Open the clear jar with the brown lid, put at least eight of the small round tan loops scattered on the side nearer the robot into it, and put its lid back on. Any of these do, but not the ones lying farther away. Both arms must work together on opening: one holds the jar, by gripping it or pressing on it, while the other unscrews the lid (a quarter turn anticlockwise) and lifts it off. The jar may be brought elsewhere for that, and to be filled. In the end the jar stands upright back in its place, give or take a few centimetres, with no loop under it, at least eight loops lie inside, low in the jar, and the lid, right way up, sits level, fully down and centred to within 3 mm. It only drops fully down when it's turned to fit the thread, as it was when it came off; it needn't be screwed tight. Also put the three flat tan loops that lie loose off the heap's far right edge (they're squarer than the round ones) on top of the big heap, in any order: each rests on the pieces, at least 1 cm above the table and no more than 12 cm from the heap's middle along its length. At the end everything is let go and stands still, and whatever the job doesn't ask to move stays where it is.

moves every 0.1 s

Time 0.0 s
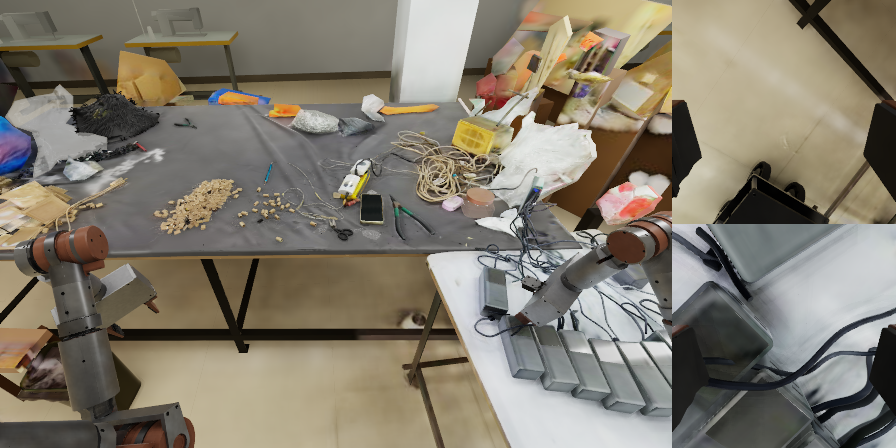C540 R608656360498596529575482564072e648631290 L385656352501597526574482565072e417636286 E500539

L494499500500500501500e498499502 B500500502
R501498502 L479497498498499503500e494497508
R501498502 L459493496497497506500e487495515
L442488494496496508500e481492521
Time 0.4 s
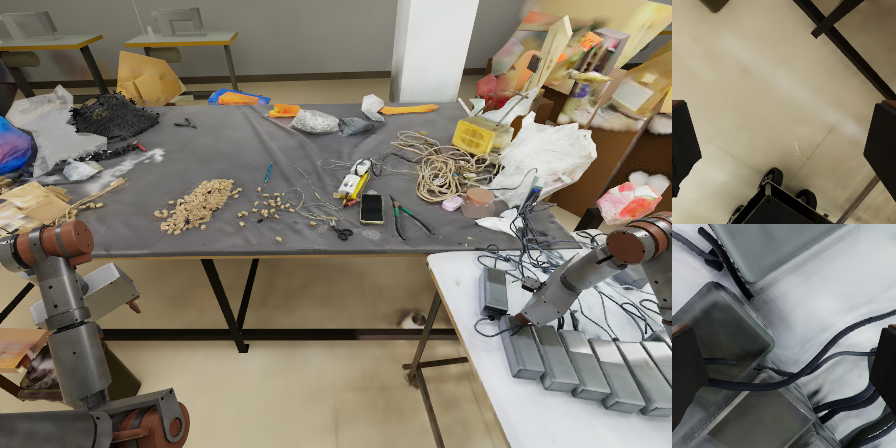C540 R608656360498596529575482564072e647631290 L372654351493597523574489566072e412635290 E500539

L431483488495495509500e477488527
L424479480494494508500e473484530
L424476473493494506500e469480533
L430475466492493503500e468477533
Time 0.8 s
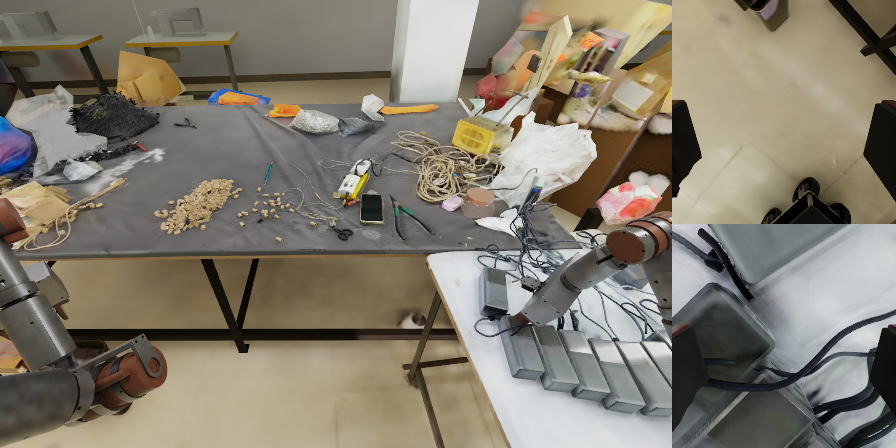C540 R607656360498596529575482564072e647631290 L343646342481597514571504570072e402629301 E500539

L439476461492492499500e468473532
L450479458494493496500e468472529
L462482459496494493500e470471525
L474487462496495491500e472471522
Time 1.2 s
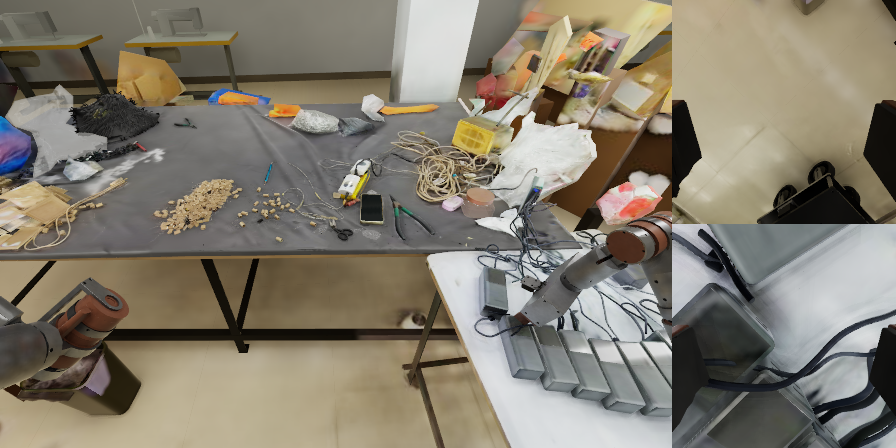C540 R607656360498596529575482564072e647631290 L320635321487599501565508576072e386616314 E500539

L484490467498496491500e476473518
L492493474500497491500e480477514
L497496483500498492500e485483509
L499498491500499495500e491489505
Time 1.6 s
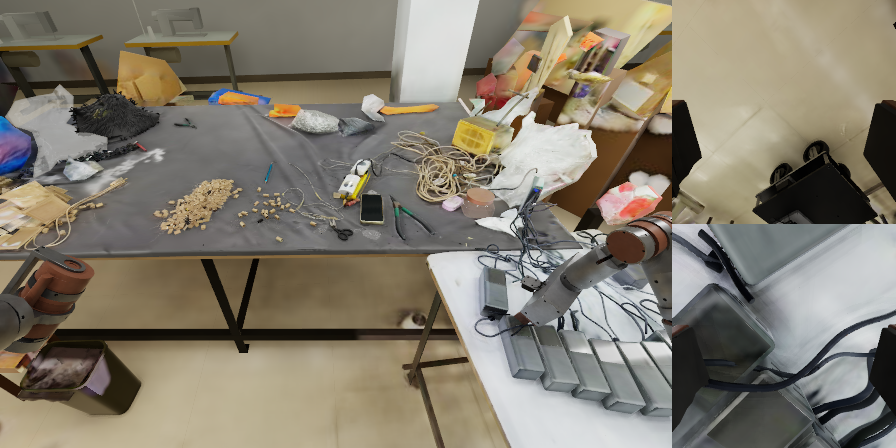C540 R607656360498596529575482564072e647631290 L316633311498600500563501578072e378607319 E500539

L500500497e497496502
L502501500
L502501500
L502501500
L502501500
L502501500
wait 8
R499499500500501501500e500499502
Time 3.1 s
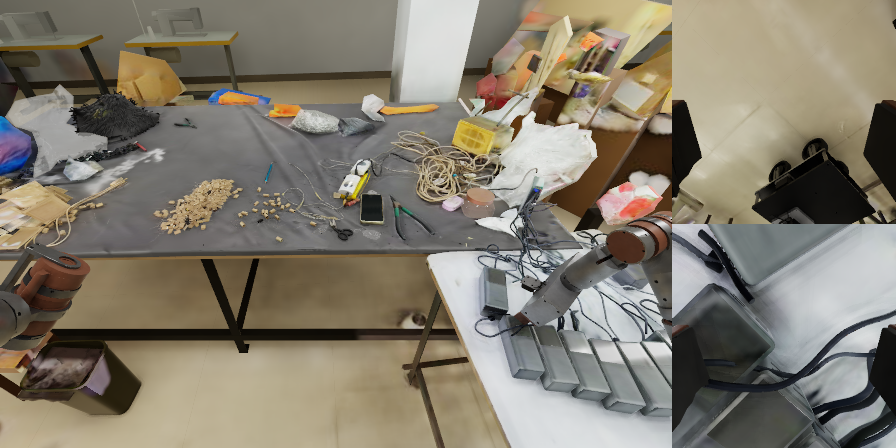C540 R607656360498596529575482564072e647631290 L316632310499600500563501578072e377606319 E500539

R494496501498505503500e498497507
R488491503496509506500e495493516
R482485506495512509500e493490522
R480480507494515510500e492487526
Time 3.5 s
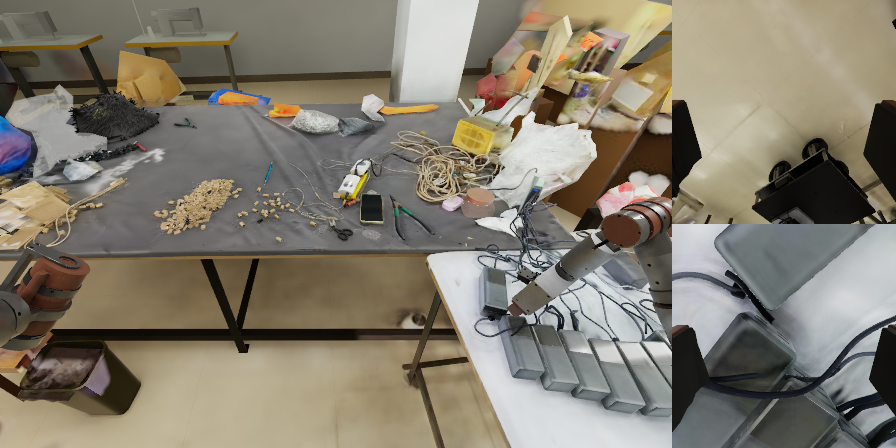C540 R602652361493597523585495552072e645627297 L316633310499600500563501578072e377606319 E500539

R479476506492517510500e491483530
R479473505491518509500e491481530
R479470505492517508500e491479530
R482469504492516507500e492479528
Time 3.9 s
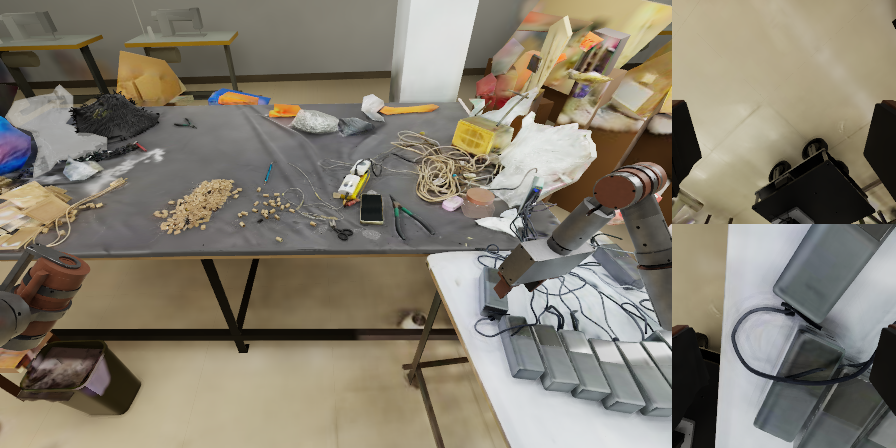C540 R593641362485598511596512526072e641620309 L316633310499600500563501578072e377606319 E500539

R485472503492515505500e492479525
R488475502493513504500e493481521
R491480501495509503500e495485515
R495488501497505501500e497491509
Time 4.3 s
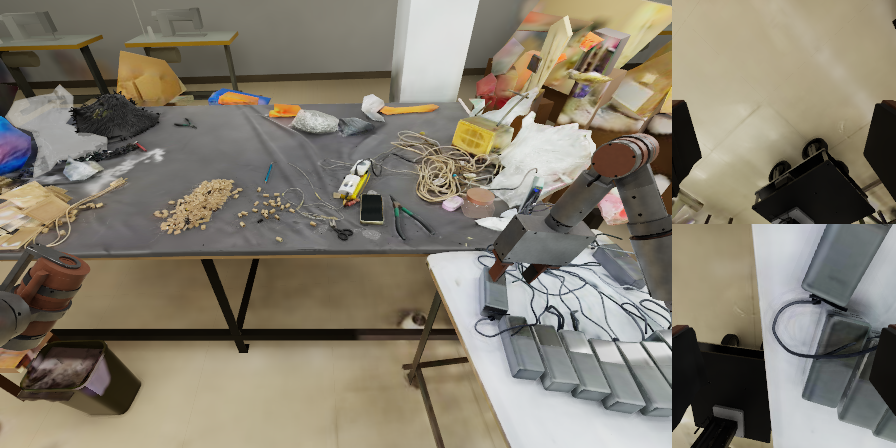C540 R589632363481598505598518509072e639613316 L316633310499600500563501578072e377606319 E500539

R498495500e499496504
hold
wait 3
R499500501e500500500
R495501502499503500500e497499502
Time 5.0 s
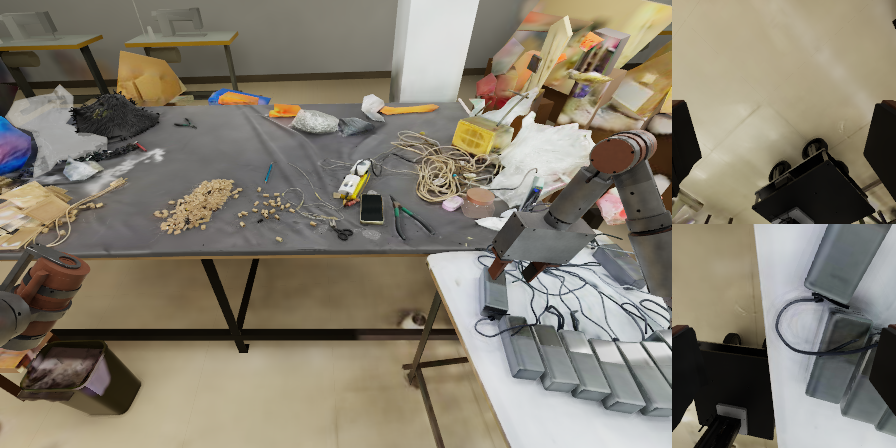C540 R588631363482598504598518507072e638612317 L316633310499600500563501578072e377606319 E500539

R489502503497506500500e492498505
R484502505496508501500e488496508
R480501507495511500500e485494510
R476502507494513499500e481492513
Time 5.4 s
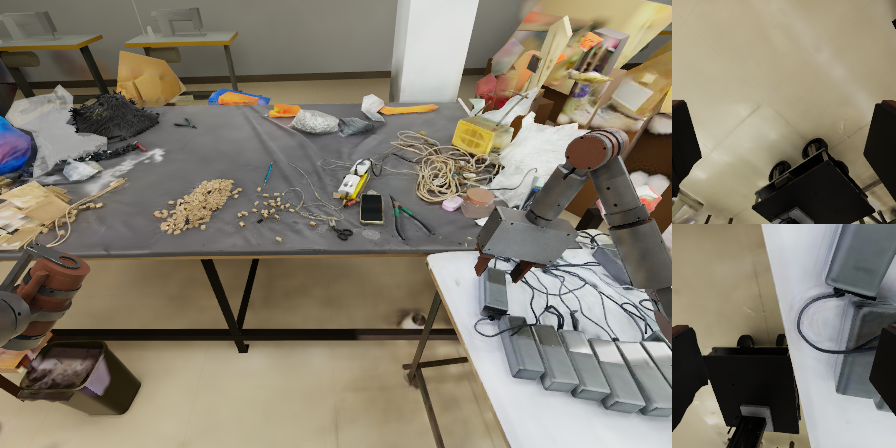C540 R581632365482598499598518490072e632610321 L316633310499600500563501578072e377606319 E500539

R472502508494514498500e478490515
R471501508494515496500e476487516
R469501508494517495500e474485517
R468500508495518494500e472482517
